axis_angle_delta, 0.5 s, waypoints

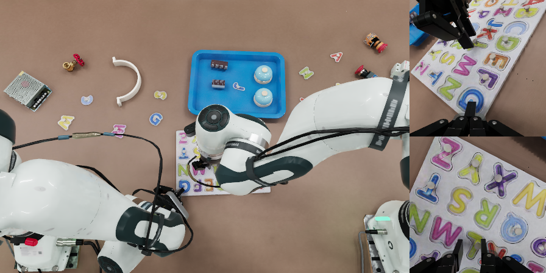R 180 30 35, 1 1 -100, 52 -85 -1, 28. L 90 133 22, 62 -36 -70, -74 -57 -36, 0. Camera -110 23 1043, 35 3 -93, 1 -100 -3

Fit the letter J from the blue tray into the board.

right position: 4.6 -2.5 5.7; rotation: -0.04 0.01 1.00 24.6; gripper: 3.6
left position: -0.2 0.5 -1.4; rotation: 0.74 0.54 0.40 0.9; gripper: 0.0
